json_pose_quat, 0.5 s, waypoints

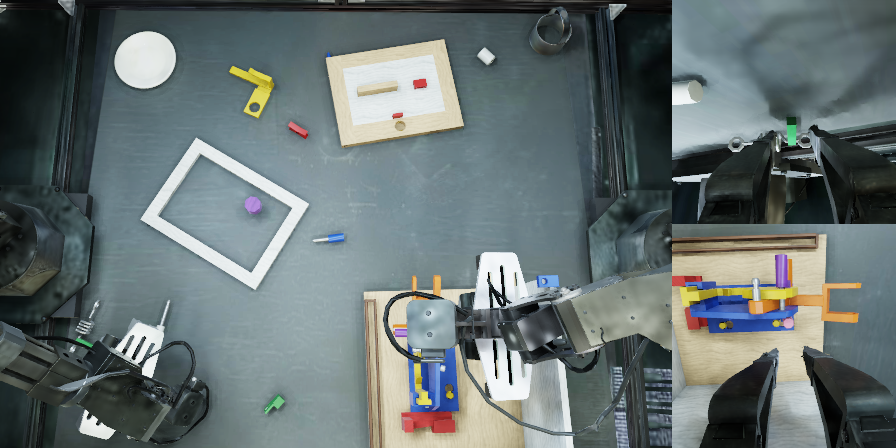R -104 -153 157, 0 25 -97, 100 2 1, 17. L -144 341 22, 25 55 -79, -91 42 0, 25. Camera -122 3 857, 20 0 -98, 1 -100 0
{"right": {"position": [-0.104, -0.153, 0.157], "rotation": [0.089, -0.693, -0.710, -0.091], "gripper": 0.017}, "left": {"position": [-0.144, 0.341, 0.022], "rotation": [0.271, -0.511, 0.797, 0.173], "gripper": 0.025}}

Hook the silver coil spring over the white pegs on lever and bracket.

{"right": {"rotation": [0.090, -0.693, -0.709, -0.092]}, "left": {"position": [-0.140, 0.350, 0.014], "rotation": [0.274, -0.510, 0.796, 0.176], "gripper": 0.026}}
